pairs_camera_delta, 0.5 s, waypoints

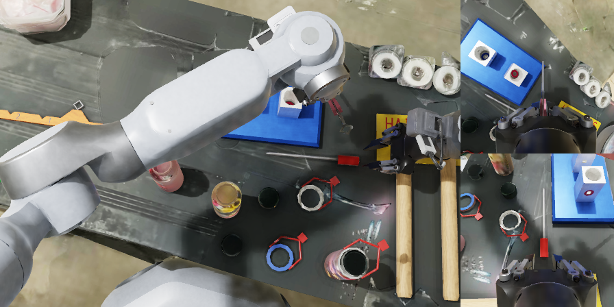R 268 8 1097, -43 16 89, 10 -97 23, 32. L 172 -108 994, 26 7 96, 83 -52 -19, 11. Camera 1134, 0 -22 -98

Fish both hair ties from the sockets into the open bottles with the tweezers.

R: rotation rx=+0.0 ry=+0.0 rz=+0.1 grip=+1 | L: position x=-10 y=-8 z=-10 rotation rx=-6.3 ry=+4.6 rz=-8.0 grip=-11
